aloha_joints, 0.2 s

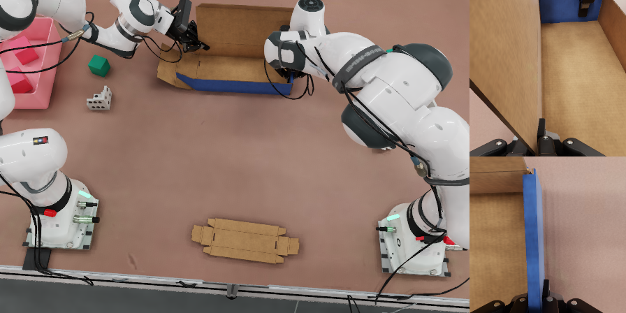R joints 76 44 -42 -109 43 135 9, 494 -155 30, -1 0 -100, 2 -100 0, 10. L joints 18 55 -47 -107 -29 157 109, 597 153 50, 0 -76 -65, -100 3 -3, 4. Camera -302 3 1166, 39 1 -92, 7 -100 2
[0.322, 0.966, -0.813, -1.860, -0.503, 2.740, 1.906, 0.05, 1.329, 0.764, -0.731, -1.899, 0.758, 2.364, 0.158, 0.11]

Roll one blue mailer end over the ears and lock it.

[0.330, 0.946, -0.818, -1.868, -0.505, 2.730, 1.898, 0.29, 1.326, 0.770, -0.729, -1.902, 0.755, 2.369, 0.149, 0.00]
